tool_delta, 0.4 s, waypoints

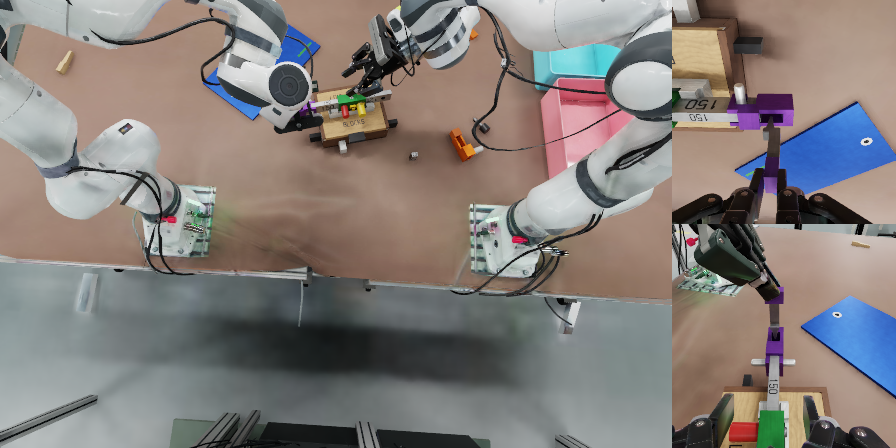R 37 833 591, -77 62 -15, -19 0 98, 57. L -114 814 552, -8 85 52, -98 3 -20, 12. Camera 1035, 0 98 22, 100 0 0

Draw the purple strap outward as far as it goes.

R500500500500500500499 L510500515501500500488
